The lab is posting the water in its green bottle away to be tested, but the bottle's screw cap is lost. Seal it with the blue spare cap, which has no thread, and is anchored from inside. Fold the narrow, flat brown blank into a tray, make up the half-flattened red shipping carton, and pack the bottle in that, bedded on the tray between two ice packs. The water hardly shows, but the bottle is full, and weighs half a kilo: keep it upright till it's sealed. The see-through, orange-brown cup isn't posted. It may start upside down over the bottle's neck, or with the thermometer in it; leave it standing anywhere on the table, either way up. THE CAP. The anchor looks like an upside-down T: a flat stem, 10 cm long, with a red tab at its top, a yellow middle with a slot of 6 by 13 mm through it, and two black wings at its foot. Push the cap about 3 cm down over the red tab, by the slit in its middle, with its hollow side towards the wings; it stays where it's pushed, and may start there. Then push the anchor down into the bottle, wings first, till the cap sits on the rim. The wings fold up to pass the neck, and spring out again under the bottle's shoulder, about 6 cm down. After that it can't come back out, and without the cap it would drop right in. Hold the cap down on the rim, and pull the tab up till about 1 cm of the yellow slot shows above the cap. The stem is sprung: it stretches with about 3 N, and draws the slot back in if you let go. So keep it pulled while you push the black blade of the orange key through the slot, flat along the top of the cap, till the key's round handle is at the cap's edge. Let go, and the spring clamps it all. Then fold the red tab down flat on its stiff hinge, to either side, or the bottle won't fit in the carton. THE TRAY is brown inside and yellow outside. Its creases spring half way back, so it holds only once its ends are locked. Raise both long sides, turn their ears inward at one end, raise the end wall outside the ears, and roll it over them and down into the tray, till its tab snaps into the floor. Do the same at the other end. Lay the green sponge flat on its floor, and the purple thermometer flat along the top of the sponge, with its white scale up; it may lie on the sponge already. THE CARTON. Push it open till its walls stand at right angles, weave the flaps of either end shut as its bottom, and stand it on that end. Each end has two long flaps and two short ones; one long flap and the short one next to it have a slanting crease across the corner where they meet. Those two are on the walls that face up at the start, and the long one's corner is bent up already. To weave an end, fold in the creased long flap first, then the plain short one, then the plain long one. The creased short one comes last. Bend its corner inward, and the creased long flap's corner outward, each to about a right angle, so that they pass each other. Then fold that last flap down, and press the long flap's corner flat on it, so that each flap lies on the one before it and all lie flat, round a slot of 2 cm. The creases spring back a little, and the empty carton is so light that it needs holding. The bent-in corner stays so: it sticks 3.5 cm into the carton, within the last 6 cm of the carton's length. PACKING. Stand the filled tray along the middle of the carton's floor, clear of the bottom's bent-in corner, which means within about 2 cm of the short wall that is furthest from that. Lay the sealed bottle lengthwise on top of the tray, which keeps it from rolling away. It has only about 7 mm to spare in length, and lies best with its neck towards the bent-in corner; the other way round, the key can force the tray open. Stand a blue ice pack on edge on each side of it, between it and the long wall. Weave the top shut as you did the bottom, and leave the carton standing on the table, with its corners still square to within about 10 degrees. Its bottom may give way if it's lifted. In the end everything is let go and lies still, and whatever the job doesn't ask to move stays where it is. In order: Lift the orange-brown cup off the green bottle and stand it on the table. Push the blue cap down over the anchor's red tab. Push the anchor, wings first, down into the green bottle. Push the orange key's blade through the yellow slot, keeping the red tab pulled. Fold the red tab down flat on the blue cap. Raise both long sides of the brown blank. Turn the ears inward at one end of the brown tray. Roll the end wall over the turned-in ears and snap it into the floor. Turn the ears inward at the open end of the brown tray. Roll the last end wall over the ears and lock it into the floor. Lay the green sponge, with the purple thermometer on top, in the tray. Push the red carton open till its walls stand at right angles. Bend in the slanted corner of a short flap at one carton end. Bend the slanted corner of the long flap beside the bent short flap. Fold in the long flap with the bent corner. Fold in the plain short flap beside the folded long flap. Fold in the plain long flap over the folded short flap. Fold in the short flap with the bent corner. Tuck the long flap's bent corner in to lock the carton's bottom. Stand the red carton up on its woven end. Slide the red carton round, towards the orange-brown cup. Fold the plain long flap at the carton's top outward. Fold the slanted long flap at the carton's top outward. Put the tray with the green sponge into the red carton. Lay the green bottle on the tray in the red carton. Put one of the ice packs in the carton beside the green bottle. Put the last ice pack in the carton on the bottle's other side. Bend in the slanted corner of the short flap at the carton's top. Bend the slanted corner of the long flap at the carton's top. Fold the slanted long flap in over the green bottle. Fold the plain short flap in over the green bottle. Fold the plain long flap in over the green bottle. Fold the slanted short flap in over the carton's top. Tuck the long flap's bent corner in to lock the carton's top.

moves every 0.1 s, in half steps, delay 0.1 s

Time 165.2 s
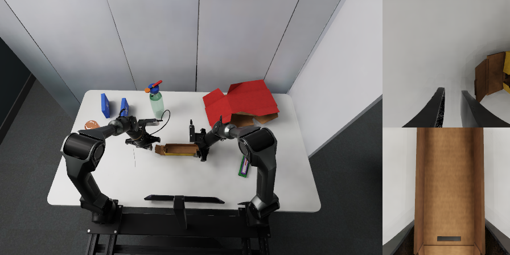C559 R504742361455589501501499600053 L448735362521598501598479498013

L492508496
L492506498
L492506500
L492506500
L494506500
L494506500
L494506500
L494506498
L494506500
L494506500
L494504500
L494504500
L496506498
L496506498
L496504498
L496518498498500506505
L496532498496500510505
